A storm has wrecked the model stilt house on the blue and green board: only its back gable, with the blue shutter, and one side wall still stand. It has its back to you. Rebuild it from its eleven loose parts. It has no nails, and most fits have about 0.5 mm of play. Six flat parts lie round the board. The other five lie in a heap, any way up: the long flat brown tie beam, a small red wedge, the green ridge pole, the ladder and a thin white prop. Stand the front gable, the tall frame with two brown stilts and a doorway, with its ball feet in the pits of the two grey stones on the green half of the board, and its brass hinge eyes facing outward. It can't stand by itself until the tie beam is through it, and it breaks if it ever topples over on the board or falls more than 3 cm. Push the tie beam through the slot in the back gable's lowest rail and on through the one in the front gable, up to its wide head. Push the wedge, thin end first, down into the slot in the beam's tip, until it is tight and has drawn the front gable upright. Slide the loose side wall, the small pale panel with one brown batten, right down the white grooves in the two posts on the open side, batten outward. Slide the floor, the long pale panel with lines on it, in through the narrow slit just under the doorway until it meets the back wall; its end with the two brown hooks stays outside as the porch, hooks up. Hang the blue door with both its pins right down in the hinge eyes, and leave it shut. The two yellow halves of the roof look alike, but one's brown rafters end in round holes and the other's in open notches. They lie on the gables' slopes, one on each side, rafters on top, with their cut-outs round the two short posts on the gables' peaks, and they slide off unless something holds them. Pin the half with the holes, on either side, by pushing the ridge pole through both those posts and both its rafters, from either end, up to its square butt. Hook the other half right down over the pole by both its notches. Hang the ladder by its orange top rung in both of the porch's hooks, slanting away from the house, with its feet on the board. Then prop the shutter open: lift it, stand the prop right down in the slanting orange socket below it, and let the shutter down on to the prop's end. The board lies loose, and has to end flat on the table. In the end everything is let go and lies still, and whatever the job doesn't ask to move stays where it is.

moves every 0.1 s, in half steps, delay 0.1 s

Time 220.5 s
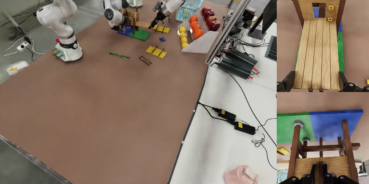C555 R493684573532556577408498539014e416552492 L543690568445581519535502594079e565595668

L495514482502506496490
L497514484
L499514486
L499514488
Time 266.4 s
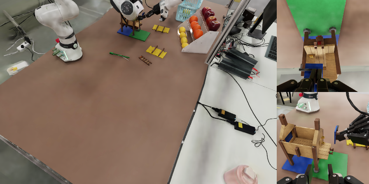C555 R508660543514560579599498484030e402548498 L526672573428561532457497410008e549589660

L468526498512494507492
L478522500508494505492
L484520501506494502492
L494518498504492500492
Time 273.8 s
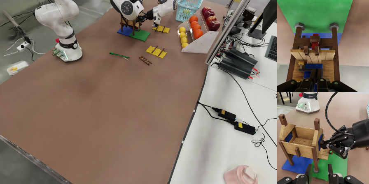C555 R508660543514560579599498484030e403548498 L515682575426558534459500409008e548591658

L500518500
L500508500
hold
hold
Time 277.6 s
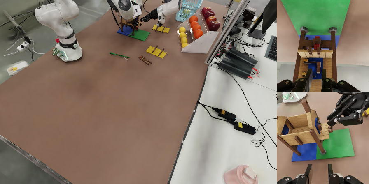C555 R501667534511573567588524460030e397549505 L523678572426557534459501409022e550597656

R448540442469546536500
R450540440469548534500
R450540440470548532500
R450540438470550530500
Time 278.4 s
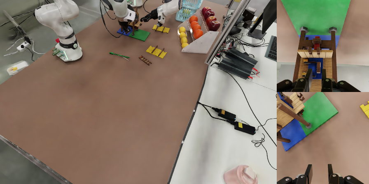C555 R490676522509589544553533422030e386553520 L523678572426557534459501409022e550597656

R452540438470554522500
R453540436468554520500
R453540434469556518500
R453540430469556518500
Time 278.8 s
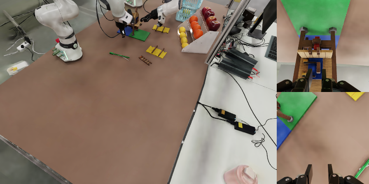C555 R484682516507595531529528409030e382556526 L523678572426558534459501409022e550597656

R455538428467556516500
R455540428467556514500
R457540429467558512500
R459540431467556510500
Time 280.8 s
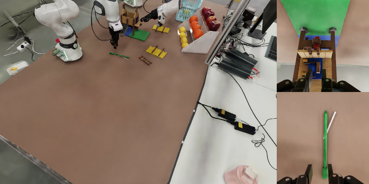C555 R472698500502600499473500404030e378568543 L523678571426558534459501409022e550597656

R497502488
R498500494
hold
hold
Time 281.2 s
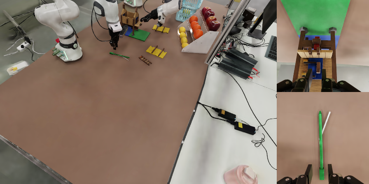C555 R471698498503600498470499405030e379568544 L523678572426558534459501409022e550597656

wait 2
R498500504
R498500504
R506526500502500500493
R512548499502500500493
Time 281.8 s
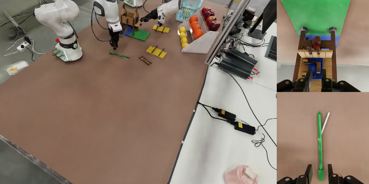C555 R471699498503600498470499405029e379569545 L523678572426558534459501409022e550597656

R514552497
R520552497
R526544502506494498500
R528540506506494498500
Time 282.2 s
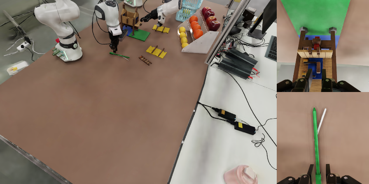C555 R471706497502600495468496405023e386570546 L523678572426558534459501409022e550597656

R525532508506494496500
R525526510506494496500
R523516510506494496500
R521514508504494496500
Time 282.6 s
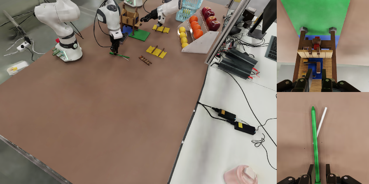C555 R472712497501600497468497405023e393570546 L523678572426558534459501409022e550597656

R521512508504494496500
R519508507504494494500
R519504507504492494500
R520502505504492494500
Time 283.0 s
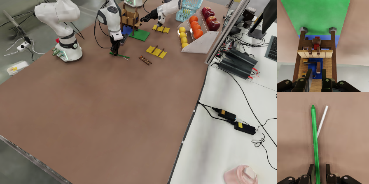C555 R472714497501600497467497406023e396571547 L523678572426558534459501409022e550597656

R520502505504494496500e517494493
R520502505504494496500e517496493
R520502505502494496500
R520502505502494496500
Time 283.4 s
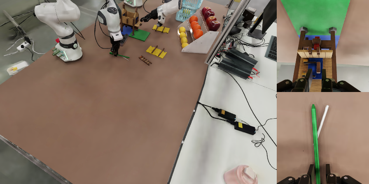C555 R472715497501600497467498405023e396571547 L523678572426558534459501409022e550597656

R518502503502494496500
R520500501502494496500
R520500499500492496500
R520498499500492496500
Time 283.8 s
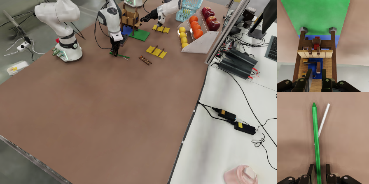C555 R472716497501600498467498405023e397572547 L523678572426558534459501409022e550597656

R520496501500494496500
R520496499500494496500
R520496499500494496500
R518496499500494496500
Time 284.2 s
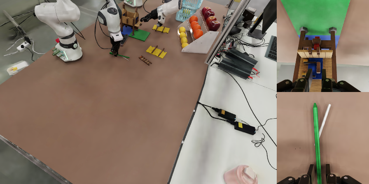C555 R473716498502600498469499405023e397572547 L523678572426558534459501409022e550597656

R512498499
R506500500
hold
hold
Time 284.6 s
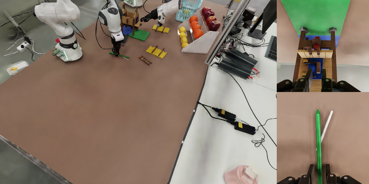C555 R474716497503600498471499404023e398572547 L523678572426558534459501409022e550597656

hold
hold
hold
R500498502502500500477
R500498502502500500477
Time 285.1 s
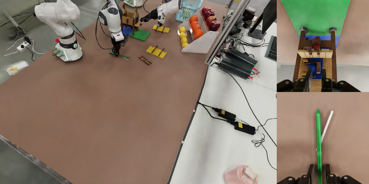C555 R474716497503600498471499404021e398572547 L523678572426558534459501409022e550597656

R500498502502500500480
R500498502502500500490
R500498502500500500493
R498498500500500500493
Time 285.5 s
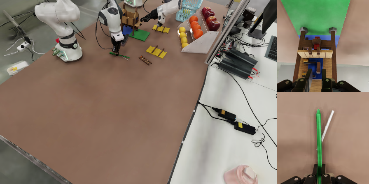C555 R474716498503600498471499404008e398571547 L523678572426558534459501409022e550597656

R498498500500500500493
R498498498
hold
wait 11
R502478506
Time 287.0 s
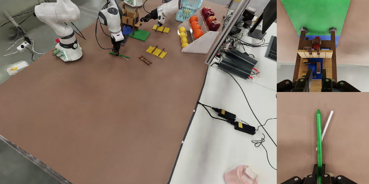C555 R474715497503600498470499404008e398571546 L523678572426558534459501409022e550597656

R503456510
R513448535
R519450564504504504493
R515466565504506506493
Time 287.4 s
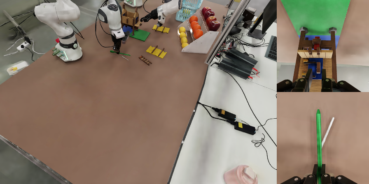C555 R477709500504600498473499404008e394569545 L523678572426558534459501409022e550597656

R525480574502506506493
R534492579500506506493
R537496575500506506493
R540506577498506506493
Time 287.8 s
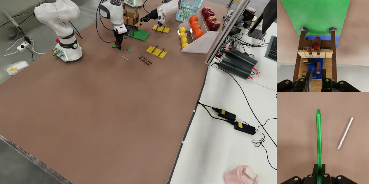C555 R479706509503600500473501404008e390568544 L523678572426558534459501409022e550597656

R537514571498506506493
R536520561496506506493
R529520540496506506493
R524526526496506506493
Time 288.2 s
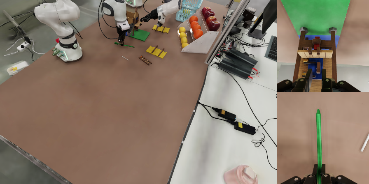C555 R484706520503600501474502404008e390570546 L523678572426558534459501409022e550597656

R519532517496506506493
R515536515496508506493
R515536515498508506493
R515534515498508504493
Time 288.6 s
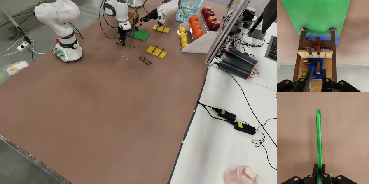C555 R486709523502600500474501403008e392572548 L523678572426558534459501409022e550597656

R513534511498508504493
R511534509498508504493
R512528505498508504493
R512526505498508502493
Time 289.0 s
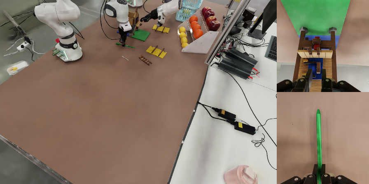C555 R486712524501600500474500404008e394574549 L523678572426558534459501409022e550597656

R510526505498508502493
R510526505498506502493
R510524505498506502493
R512522505498506502493
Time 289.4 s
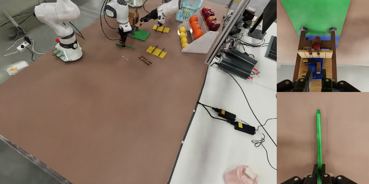C555 R486713524501600500473500404008e394574550 L523678572426558534459501409022e550597656

R512520505500506502493
R512518505500506502493
R512518503
R512516505
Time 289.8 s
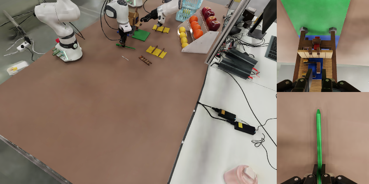C555 R486713524501600500473500404008e395575550 L523678572426558534459501409022e550597656

R510516503
R506510502
R502506500
hold
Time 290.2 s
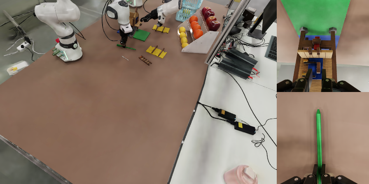C555 R488715524500600499471499404008e396577552 L523678572426558534459501409022e550597656

hold
R498498502
R498498504
R498498504
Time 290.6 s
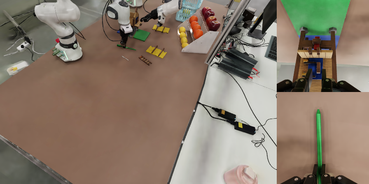C555 R488716524500600499471499404008e396579553 L523678572426558534459501409022e550597656

R498498504
R498498504
R498498504
R498498504
R498498504500500500514
R498498504500500500512
R498486502500500500512
R496474502
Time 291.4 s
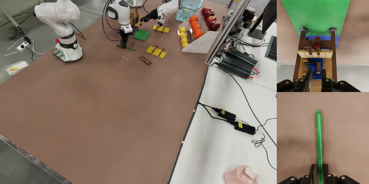C555 R488716524500600499470499404018e396578553 L523678572426558534459501409022e550597656

R496450500
R494430498
R490420493
R484418493
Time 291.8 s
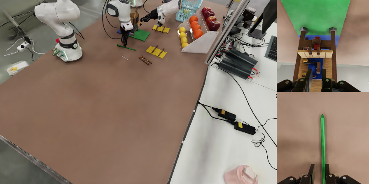C555 R489709525501600499470499404020e393576552 L523678572426558534459501409022e550597656

R481442491
R479468488
R479490486
R481498485
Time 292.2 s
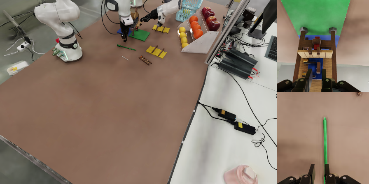C555 R489700526502600500470501405020e388573549 L523678572426558534459501409022e550597656

R485498485
R487498485
R489498489
R492498493
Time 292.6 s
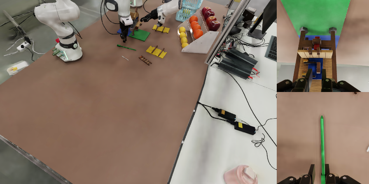C555 R488700525501600499470499404020e388572548 L523678572426558534459501409022e550597656

R496498498
hold
hold
hold
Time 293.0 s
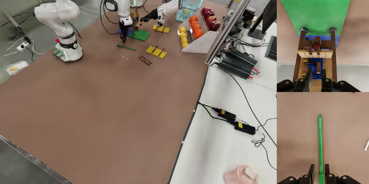C555 R487700524500600499471499404020e387572548 L523678572426558534459501409022e550596656

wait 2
R488496503498500494500 L508494503496502500500
R475492508497500490500 L518488503494502500500
R465488511495500486500 L526484506492504499500
R463486513496500480500 L529480508492504499500
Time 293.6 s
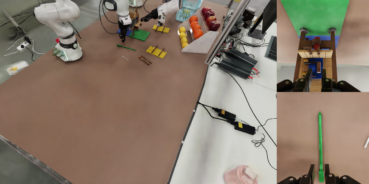C555 R485699525501600499471499404020e384571547 L524677571426558534458500409022e550596656

R459484511494500475500 L531486512486506497500
R455482509492502471500 L533492518482510497500
R452480504488502467500 L532500524480512495500
R452476502487502465500 L532506528478512494500
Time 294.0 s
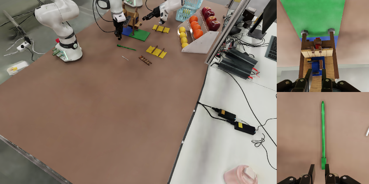C555 R477698529508600498471500404020e370570544 L528675571427561531456493411022e550593658

R456496501488502467508 L538512535471516492540
R460512497488502469508 L543516541465520489540
R483514489492502477506 L547518548461524487540
R501508482491502483500 L546516554459528485540
